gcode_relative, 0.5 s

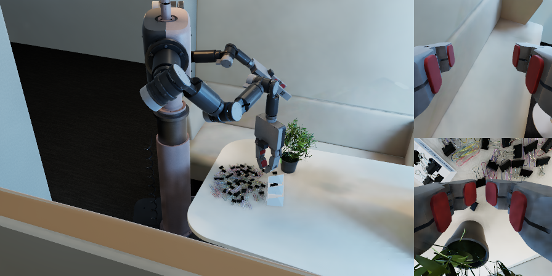R 418 -177 34, 0 0 -100, -51 86 0, 17. L 627 413 104, 77 1 -64, 0 -100 -2, 105. Base. Camera 61 -1722 1276, 5 82 -56, 100 -6 0

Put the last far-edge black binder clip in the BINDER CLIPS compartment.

T1 G91 G1 X2.5 Y0.8 Z22.9 A0.1 B-0.4 C0.0 S17.2
T2 G91 G1 X0.0 Y0.0 Z0.0 A0.0 B0.0 C0.0 S105.0
